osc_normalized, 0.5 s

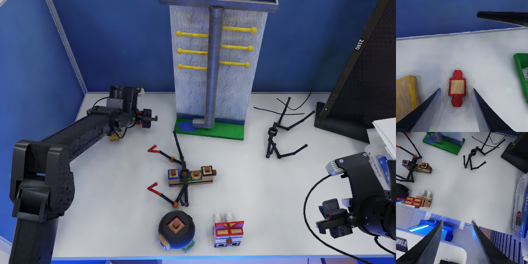R 219 -276 215, 56 14 -82, 23 -97 0, 49. L 644 182 29, 70 -10 -70, -14 -99 1, 54. Camera -2 2 703, 65 -3 -76, -3 -100 1

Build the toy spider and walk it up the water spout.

[0.000, 0.000, 0.000, 0.000, 0.000, 0.000, -0.13, 0.052, -0.005, -0.053, 0.000, 0.000, 0.000, -0.22]
